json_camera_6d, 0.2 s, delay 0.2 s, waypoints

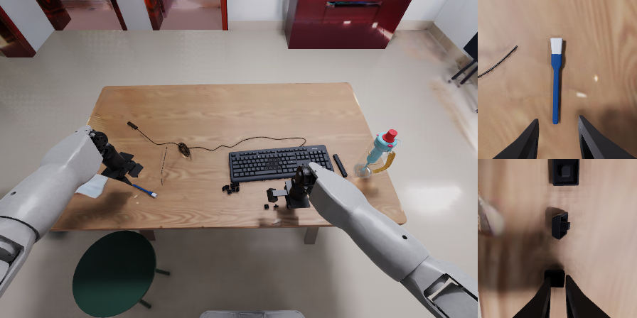R 191 168 879, -10 56 82, -11 -83 55, 13. L -393 75 868, 23 63 74, -41 75 -51, 34. Base. Head 0 56. Camera 842, 0 -56 -83
{"right": {"position": [0.191, 0.168, 0.879], "rotation": [-0.989, 0.032, -0.144, -0.107, -0.828, 0.551], "gripper": 0.013}, "left": {"position": [-0.393, 0.075, 0.868], "rotation": [0.882, 0.186, -0.433, -0.410, 0.755, -0.512], "gripper": 0.034}, "base": [0.000, 0.000, 0.000], "head": [0.000, 0.971]}

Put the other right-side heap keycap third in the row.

{"right": {"position": [0.189, 0.167, 0.878], "rotation": [-0.990, 0.027, -0.140, -0.101, -0.826, 0.554], "gripper": 0.014}, "left": {"position": [-0.393, 0.075, 0.868], "rotation": [0.881, 0.190, -0.434, -0.413, 0.757, -0.506], "gripper": 0.034}, "base": [0.000, 0.000, 0.000], "head": [0.000, 0.971]}
